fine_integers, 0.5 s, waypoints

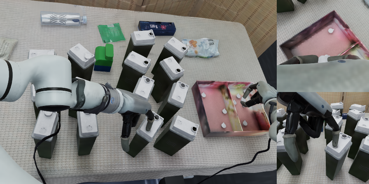R 368 -429 138, 31 41 -86, 80 -60 0, 16, tips -12 99 115, -29 114 142, -31 81 89, -41 86 70, -56 84 59. L 219 9 221, -66 -22 -72, 61 -72 -34, 94, tips -11 71 140, -2 152 148, 13 80 96, 28 85 79, 41 88 64. Camera -5 199 853, 47 -28 -83, -14 -96 25
36761,-42899,13792,-25170,-12675,-6989,1641,-1154,9936,11452,-2896,11355,14249,-3063,8094,8949,-4079,8627,6989,-5576,8409,5884,21935,876,22060,-26086,-11475,11569,9360,-1119,7143,13995,-154,15208,14840,1345,7975,9620,2756,8535,7892,4140,8751,6353

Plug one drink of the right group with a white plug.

34106,-31519,19663,-19095,-19134,-5538,0,-1162,9922,11482,-2896,11360,14252,-3062,8094,8948,-4079,8627,6989,-5573,8411,5878,21996,1184,21733,-25988,-11544,11419,9400,-1118,7143,13995,-164,15249,14831,1345,7975,9620,2756,8535,7891,4137,8754,6345
